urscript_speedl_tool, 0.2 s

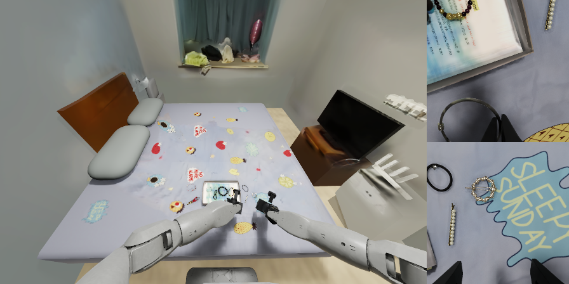R 332 917 330, 6 82 57, 89 21 -40, 52. L 147 934 321, 20 93 30, 94 -10 -32, 4. Base. Camera 1042, 0 70 71, 100 0 0

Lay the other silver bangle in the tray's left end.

speedl(in_tool([0.000, 0.000, 0.000, 0.00, 0.00, 0.00]), a=5) # right
rq_move(84) # right
speedl(in_tool([-0.014, -0.126, 0.011, 0.09, -0.13, 0.00]), a=5) # left
rq_move(255) # left
set_base([0.000, 0.000, 0.00])
